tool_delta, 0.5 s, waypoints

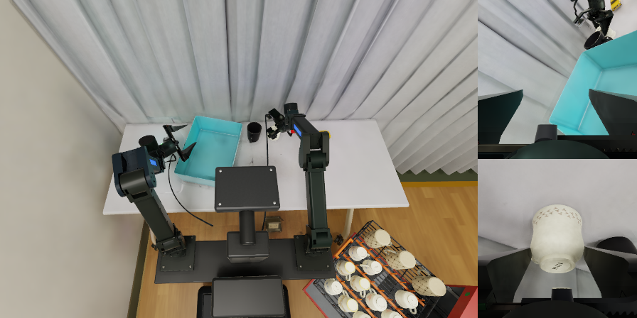R 189 950 672, -30 87 39, -79 0 -61, 65. L -210 788 533, 71 16 69, 34 78 -53, 84. Camera 993, 0 88 47, 100 0 0

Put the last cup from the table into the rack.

R482502466499501500459 L500500500500500500501
